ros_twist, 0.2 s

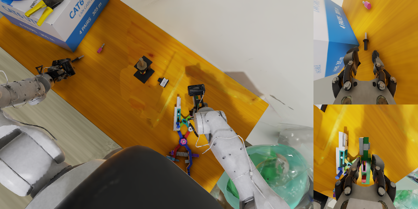R 478 11 81, 35 25 -91, 71 -70 8, 31. L 266 661 36, 83 19 -53, -29 -66 -69, 36. Camera 182 20 1039, 19 16 -97, 63 -78 0

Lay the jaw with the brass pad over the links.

right_twist: {linear: {x: 0.009, y: -0.005, z: -0.015}, angular: {x: 0.03, y: 0.13, z: -0.17}}
right_gripper: {position: 0.016}
left_twist: {linear: {x: 0.000, y: 0.000, z: 0.000}, angular: {x: 0.00, y: 0.00, z: 0.00}}
left_gripper: {position: 0.035}
